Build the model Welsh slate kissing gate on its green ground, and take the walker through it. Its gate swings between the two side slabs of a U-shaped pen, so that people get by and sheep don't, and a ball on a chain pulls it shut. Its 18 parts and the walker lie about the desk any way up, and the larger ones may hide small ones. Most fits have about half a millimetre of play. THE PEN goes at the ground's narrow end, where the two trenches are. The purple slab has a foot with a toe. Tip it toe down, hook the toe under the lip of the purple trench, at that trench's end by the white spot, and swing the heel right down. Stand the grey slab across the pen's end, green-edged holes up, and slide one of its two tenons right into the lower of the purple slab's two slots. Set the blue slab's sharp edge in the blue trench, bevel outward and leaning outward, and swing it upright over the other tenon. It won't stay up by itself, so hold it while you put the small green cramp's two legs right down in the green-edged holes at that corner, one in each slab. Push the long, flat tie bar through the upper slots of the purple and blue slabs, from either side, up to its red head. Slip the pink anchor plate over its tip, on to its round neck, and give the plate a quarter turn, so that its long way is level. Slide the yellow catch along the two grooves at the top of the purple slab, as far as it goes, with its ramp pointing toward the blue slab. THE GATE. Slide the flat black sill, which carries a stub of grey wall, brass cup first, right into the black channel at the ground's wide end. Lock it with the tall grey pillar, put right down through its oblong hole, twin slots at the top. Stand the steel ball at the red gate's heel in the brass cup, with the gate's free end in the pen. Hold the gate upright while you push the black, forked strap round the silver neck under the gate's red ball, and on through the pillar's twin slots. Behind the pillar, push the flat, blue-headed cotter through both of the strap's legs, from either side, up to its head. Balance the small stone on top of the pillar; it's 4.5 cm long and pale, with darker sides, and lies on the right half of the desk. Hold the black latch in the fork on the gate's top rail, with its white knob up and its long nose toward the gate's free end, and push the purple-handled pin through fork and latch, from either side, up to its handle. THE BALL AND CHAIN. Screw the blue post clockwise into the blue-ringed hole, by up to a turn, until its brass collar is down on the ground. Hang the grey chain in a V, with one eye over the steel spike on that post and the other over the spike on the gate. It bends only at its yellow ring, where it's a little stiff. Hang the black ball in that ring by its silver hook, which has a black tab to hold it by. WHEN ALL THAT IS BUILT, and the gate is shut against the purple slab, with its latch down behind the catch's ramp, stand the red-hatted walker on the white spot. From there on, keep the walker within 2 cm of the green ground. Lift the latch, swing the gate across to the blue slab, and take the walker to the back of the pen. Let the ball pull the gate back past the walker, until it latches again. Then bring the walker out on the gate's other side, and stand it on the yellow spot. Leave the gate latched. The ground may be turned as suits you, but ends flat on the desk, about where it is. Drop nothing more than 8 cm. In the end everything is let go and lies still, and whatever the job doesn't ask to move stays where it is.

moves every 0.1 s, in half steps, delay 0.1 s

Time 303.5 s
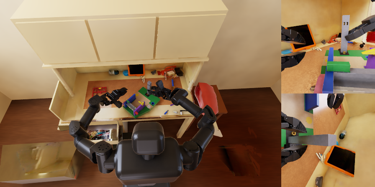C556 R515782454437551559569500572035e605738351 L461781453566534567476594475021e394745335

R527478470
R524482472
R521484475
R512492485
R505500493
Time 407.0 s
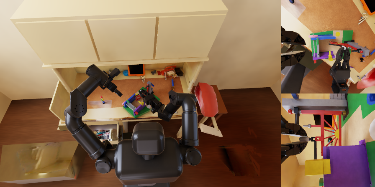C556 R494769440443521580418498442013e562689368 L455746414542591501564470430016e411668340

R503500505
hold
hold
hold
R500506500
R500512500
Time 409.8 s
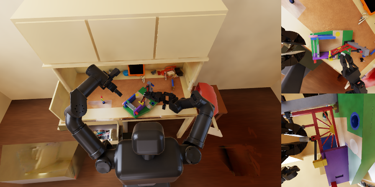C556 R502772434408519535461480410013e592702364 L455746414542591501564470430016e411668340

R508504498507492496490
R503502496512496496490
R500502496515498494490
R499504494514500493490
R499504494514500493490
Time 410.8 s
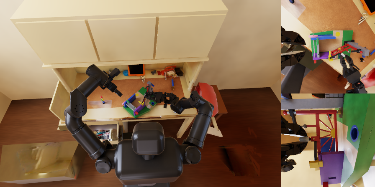C556 R503772432408519534465496407013e591703365 L455746414542591501564470430016e411668340

hold
hold
R500500500504500498490
R500500500505500497490
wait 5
R501500502
hold
hold
hold
hold
R500500500502500499514
R500500500502500499514
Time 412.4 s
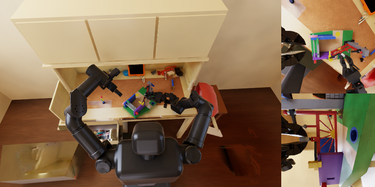C556 R503772432408519535465499407013e591702365 L455746414542591501564470430016e411668340

R500500500500500500512
R498498501500500500506
hold
hold
hold
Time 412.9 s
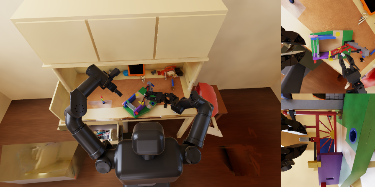C556 R504773433408519535464499407025e591702365 L455746414542591501564470430016e411668340

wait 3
R515496494
R532492488
R544492486
R545494483
R542494485
R538494487
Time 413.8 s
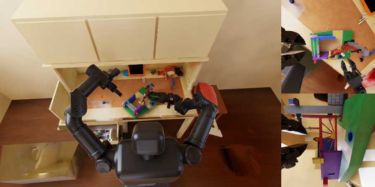C556 R511771430408519535465499406026e596700362 L455746414542591501564470430016e411668340

R521496493
R508500498
hold
hold
hold
R521496496484512499512
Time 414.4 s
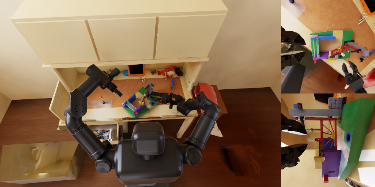C556 R515770429408519535464499407026e599698359 L455746414542591501564470430016e411668340

R540492495470526500512
R550494496457538500509
R552504496450542499500
R548506493450542499500
R547508496450542499500
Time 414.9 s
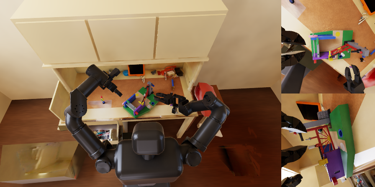C556 R526771429421535551439471426037e605687352 L455746414542591501564470430016e411668340

R543510496453538500500
R541510497456538498500
R542512498456538498500
R538510498456536498500
R539512502456538498500
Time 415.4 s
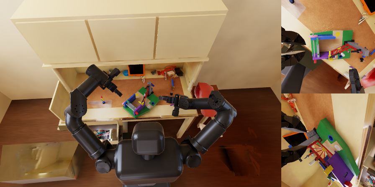C556 R538776428442560555419448471037e606677345 L455746414542591501564470430016e411668340

R540510504456538498500e495490496
R540512504459536499500e495496503
R537510506462534500500
R536514504462532497500
R533516503462532497500
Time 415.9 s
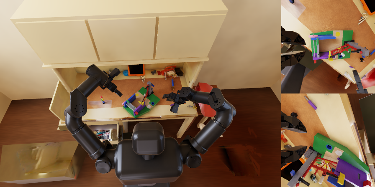C556 R548780427460581544417448521037e604675345 L455746414542591501564470430016e411668340

R533516503465530498500
R533518503465530498500e494520519
R533518503466530500500e495526521
R530518502469528501500
R532520501470526498500
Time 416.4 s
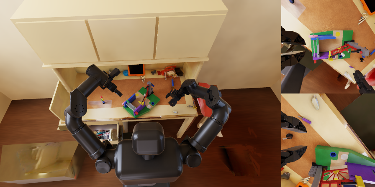C556 R557784427471592525428462558037e601678350 L455746414542591501564470430016e411668340

R528520501470526498500
R530522502468528499500
R532524501465530498500
R532526501465530498500
R528526501470526498500
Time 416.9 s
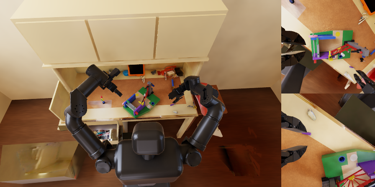C556 R564789426476597502446485583037e597685356 L455746414542591501564470430016e411668340

R523530501477522499500
R516532501479518499500
R509520500488510499500
R504508503
hold
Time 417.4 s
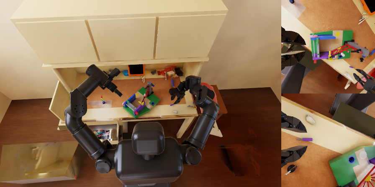C556 R569795426476596489459500591037e595695361 L455746414542591501564470430016e411668340

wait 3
R495526498499502503500
R491550496
R493556490498502501500
R493544495
R494536497
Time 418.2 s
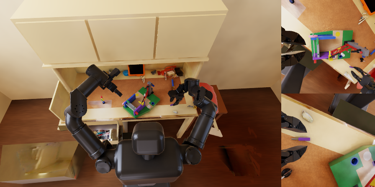C556 R567802426475596489460500592037e594698362 L455746414542591501564470430016e411668340

R494536497
R498522496
R499510498
hold
hold
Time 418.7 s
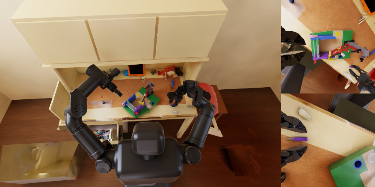C556 R566808425475596489460500592037e593702364 L455746414542591501564470430016e411668340

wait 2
R500500500500500500464
R500500500500500500464
R500500500500500500473
R500500500500500500492
R500500500500500500491
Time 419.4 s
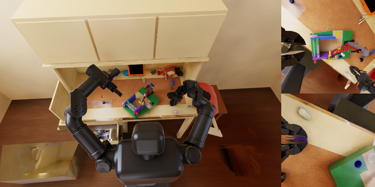C556 R566808425475596489460500592010e593701363 L455746414542591501564470430016e411668340

R500500500500500500491
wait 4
R500482500
R500466500
R503454501
R504454498
R502456499
R502460499
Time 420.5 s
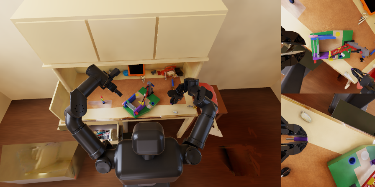C556 R566799425475596489460500592011e594696362 L455746414542591501564470430016e411668340

R504476500
R504492500
hold
hold
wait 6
R498468501 L498496501499500498500
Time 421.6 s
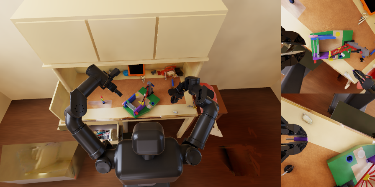C556 R566795426475596489460500592011e595693360 L455746414542591501564470430016e410669340

R497436504500502500491 L496492500498500496500
R481396512505506502491 L491498500500498491500
R469376514507508501491 L488506499501498488500
R448370516512510501491 L484532495500500478500
R431376518513514500491e493432465 L480552492499500469500
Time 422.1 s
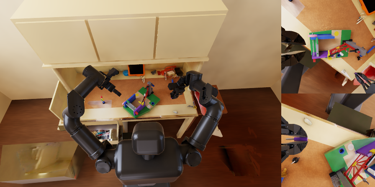C556 R563775427474596493466498594011e595682356 L453745415549587501562466430016e406672339

R416388517513516500491e484440470 L472584490497498459500
R405396518515516503491 L476598488498500454500
R407416517516514501491 L478606484497500459500
R411430515515514499491 L484600486498500465500
R414446513513516500491 L495578494497500477500
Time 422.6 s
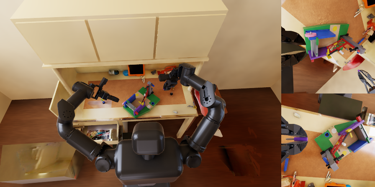C556 R543750432474596509481486597011e589667350 L448765413577564501546446429016e390690337

R413454514514516502491 L497564495498498488500
R410464513515516499491 L504530498
R407470512515518499491 L502510499
R398482513516520501491e446496513 L504498503
R392490514518522500491e443508521 L504498503
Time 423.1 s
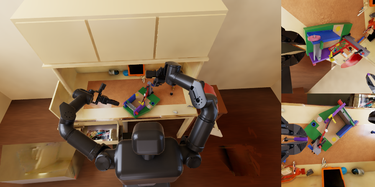C556 R523741436476594524497475597011e576660348 L447776412582558501542442430016e388699338

R387508509516520501491
R394518508516518501491
R414532509514518502491
R422538507513516500491e449544536
R437550504512516501491e460556541
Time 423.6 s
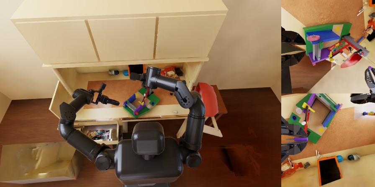C556 R498744440483588544517459589011e559664354 L448775412582557501542442430016e388699338

R436560498508514503491
R453568495507512501491
R461574495509510500491e477564534
R483586493506510499491e500574538
R489598483502508504491
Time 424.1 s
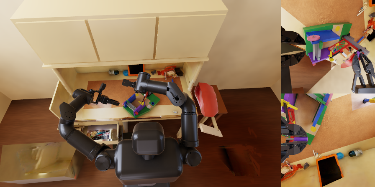C556 R487760441489583555528450582011e551678363 L448775412582557501542442430016e388699338

R508588485
R518578484
R520558487e530546518
R519546488e526544516
R504524491
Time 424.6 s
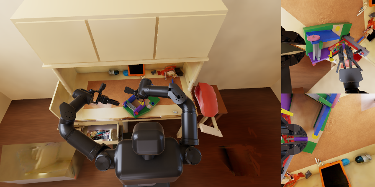C556 R490778438490583556531449581011e555690368 L448775412582557501542442430016e388699338

R497508495
R496498497
hold
hold
hold
